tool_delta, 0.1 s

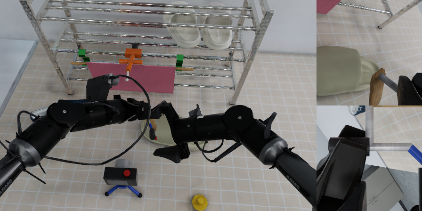R -17 541 295, -86 49 15, 35 77 -53, 99. L -41 517 362, 71 51 49, 70 -61 -38, 15. Camera 764, 0 81 58, 100 0 0

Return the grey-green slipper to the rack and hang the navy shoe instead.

R501499498501500501500 L501498499501500500485
